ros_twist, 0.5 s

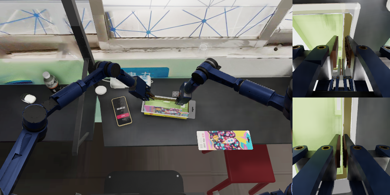R 538 -180 43, 14 13 -98, 98 -13 12, 3. L 553 -40 70, 5 -51 -86, 98 -13 13, 11. Camera -18 16 1183, 46 -2 -89, -2 -100 2

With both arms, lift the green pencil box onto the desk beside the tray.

right_twist: {linear: {x: 0.000, y: 0.000, z: 0.000}, angular: {x: 0.00, y: 0.00, z: 0.00}}
right_gripper: {position: 0.000}
left_twist: {linear: {x: 0.004, y: -0.001, z: -0.024}, angular: {x: 0.00, y: 0.00, z: -0.02}}
left_gripper: {position: 0.012}
